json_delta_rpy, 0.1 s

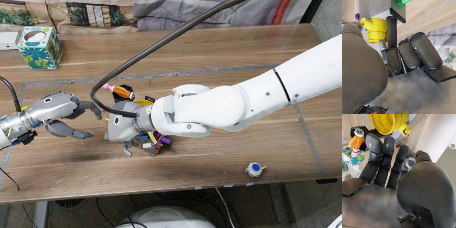R 374 73 220, -12 11 -99, 46 89 4, 24, tips -73 146 234, -74 182 232, -92 134 186, -105 129 163, -107 127 139. L 441 177 193, 6 -51 -86, 86 -41 30, 39, tips -74 136 220, -73 187 221, -36 153 135, -15 153 131, 1 157 123. Camera 23 -17 876, 55 -3 -84, -5 -100 0

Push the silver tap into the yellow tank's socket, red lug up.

{"right": {"position": {"x": -3.4, "y": 5.3, "z": -14.9}, "grip": 0.00}, "left": {"grip": 0.43}}
